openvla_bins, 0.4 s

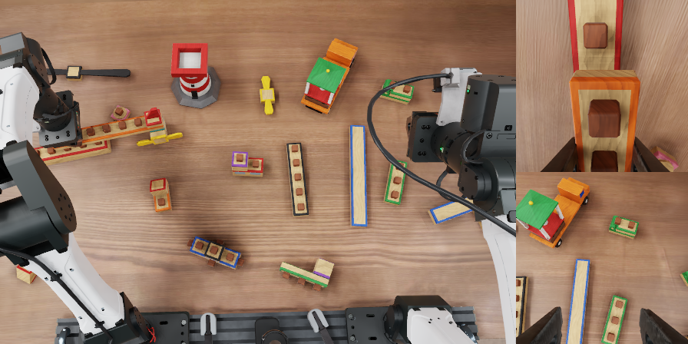R 265 -76 682, -2 -37 93, 100 -1 1, 48. L -370 -73 878, -1 30 95, -22 -93 30, 31. Camera 885, 1 -31 -95

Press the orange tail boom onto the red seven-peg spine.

128 128 128 128 128 128 133 128 129 130 127 128 127 0
